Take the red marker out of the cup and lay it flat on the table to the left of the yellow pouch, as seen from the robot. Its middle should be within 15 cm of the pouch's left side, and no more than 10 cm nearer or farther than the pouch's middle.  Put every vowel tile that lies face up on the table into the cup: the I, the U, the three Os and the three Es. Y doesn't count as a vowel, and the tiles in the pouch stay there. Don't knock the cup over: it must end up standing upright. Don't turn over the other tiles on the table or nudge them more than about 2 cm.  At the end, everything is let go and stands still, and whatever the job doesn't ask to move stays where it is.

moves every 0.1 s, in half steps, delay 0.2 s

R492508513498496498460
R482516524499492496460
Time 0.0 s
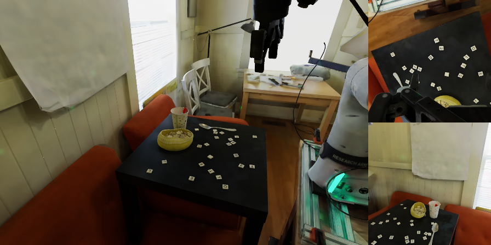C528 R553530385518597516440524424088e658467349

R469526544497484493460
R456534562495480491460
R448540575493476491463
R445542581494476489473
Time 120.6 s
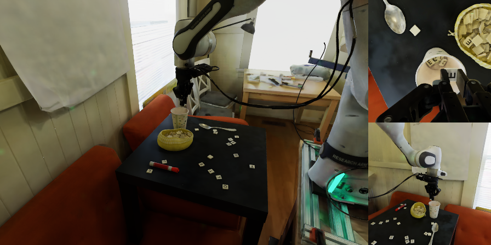C528 R496591469499600500445499417017e579471400

R478536525
R478536523
R483536520
R486534514
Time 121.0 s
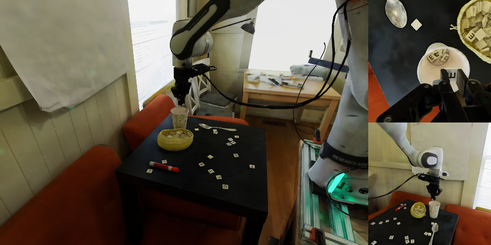C528 R494592471499600500445499417017e577473401

R488534510
R491532509
R491532509
R493532509
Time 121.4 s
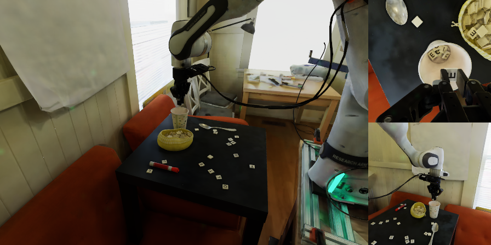C528 R493592472499600500445499417017e576474402

R493530507
R493522507
R495510505
R495500503
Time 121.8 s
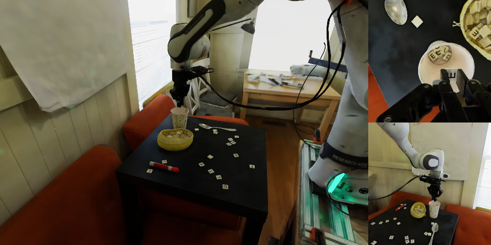C528 R493595473500600499444499417017e574476403

R498494500
R500494498
R502496498
R503496496
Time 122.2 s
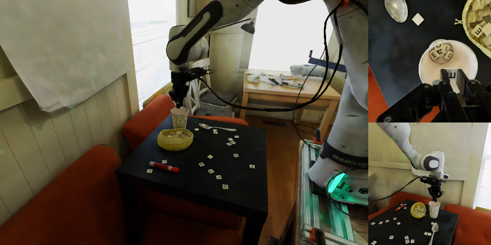C528 R492596474501600500445500417017e573477403

R503498496
R503498496
R503498496
R503498496
R503498496
R503498496
R505498497
R505498497
R505500497
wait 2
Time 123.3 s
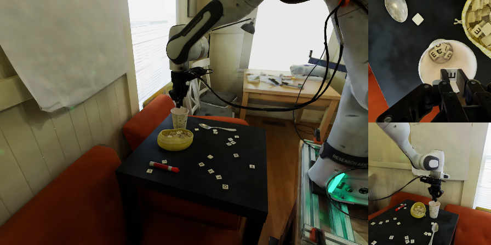C528 R492596473501600500445500417017e573477403

hold
hold
hold
hold
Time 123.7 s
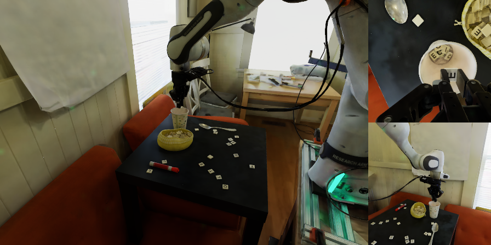C528 R493596473500600500444500417017e573477403

R498524502
R498550502
R498570502
R495586503
R493578505
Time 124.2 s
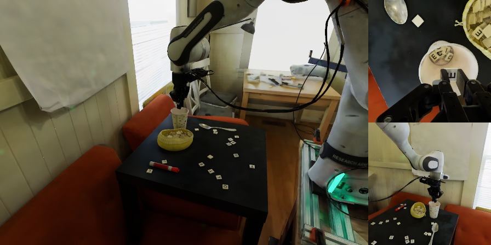C528 R493598473500600500444500417017e573477403

R491562505
R489540506
R489522506
R489512506500498502514
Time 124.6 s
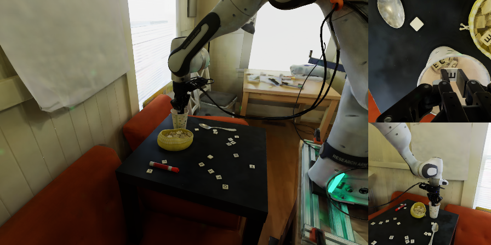C528 R494607473501600500444501417017e570480404

R489508506500498502509
R489510506500498500509
R491510505
R491486505
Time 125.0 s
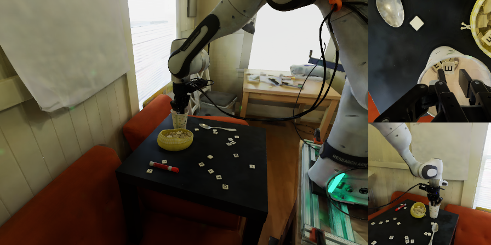C528 R494609473500600501444501417025e570481404

R491460507
R495432503
R503408496
R521410469496498497508
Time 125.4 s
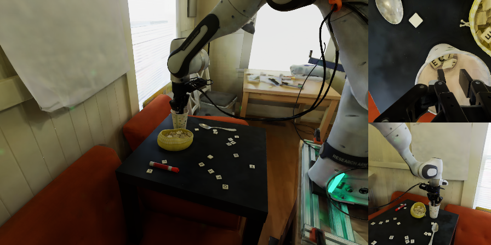C528 R492607473499600502445501417026e570480404

R535422445497494495508
R550452421497490493506
R561478404499488492500
R566498397499486492500
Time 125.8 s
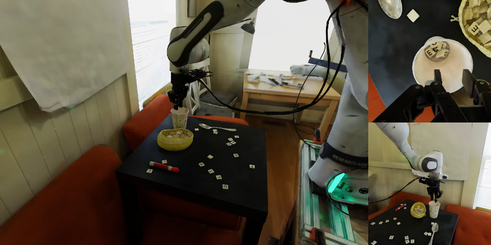C528 R491597471497600501446499416034e574476401

R566506397501486494500
R563508402503488496500
R563510404502488498500
R561508406502488498500
